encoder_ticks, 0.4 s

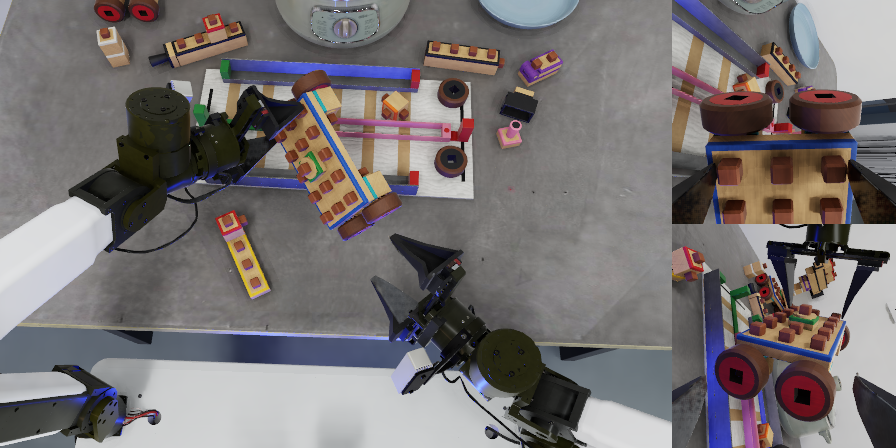R joints 61 39 5 30 20 -67, 186 -82 165, 72 69 -10, 31 -19 93, 87. L joints -27 81 52 3 20 -64, 358 58 194, 58 -69 -43, 7 -48 87, 77. Camera -2 -28 795, 35 2 -94, 3 -100 -1
2746,2493,2106,2390,2271,1283,87,1744,2969,2638,2086,2276,1322,77

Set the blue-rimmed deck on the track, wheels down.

2987,2803,2177,2667,2737,1333,88,1743,2969,2638,2087,2277,1321,36
